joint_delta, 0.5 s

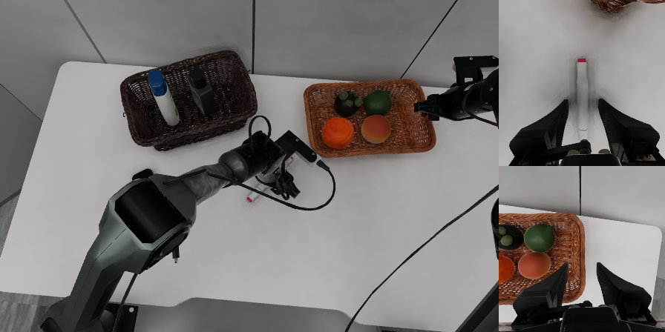R joints -9 127 -103 6 50 -19, 518 -364 113, 34 5 -94, 15 -99 0, 49. L joints -41 133 -91 0 43 -4, 360 -5 16, 14 -10 -98, -62 -79 -1, 52. Camera 69 21 855, 35 3 -94, 9 -100 0

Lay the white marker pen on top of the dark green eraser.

R500500500500500500499 L500500501500499500448
